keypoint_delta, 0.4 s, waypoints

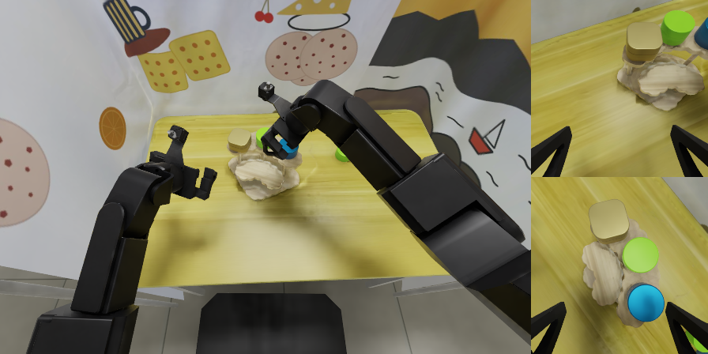R 32 450 375, -38 89 27, 58 0 82, 99. L -169 479 301, 25 71 66, 94 0 -35, 98. Base. Camera 668, 0 86 50, 100 0 0

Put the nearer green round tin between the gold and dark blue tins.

done
